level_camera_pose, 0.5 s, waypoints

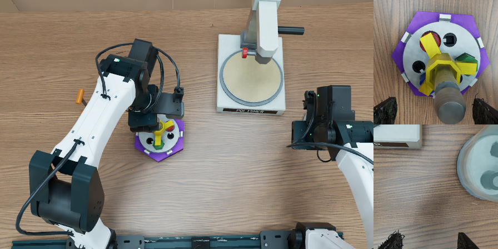R 304 779 246, 3 95 31, 100 -2 -3, 42. L -89 777 291, 14 99 -1, 3 -2 -100, 61. Camera 903, 1 94 33, 100 -1 0
R576695311503595531600498497042 L478694323514599499503498400061

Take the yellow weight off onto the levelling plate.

L480695321517599500500500400062
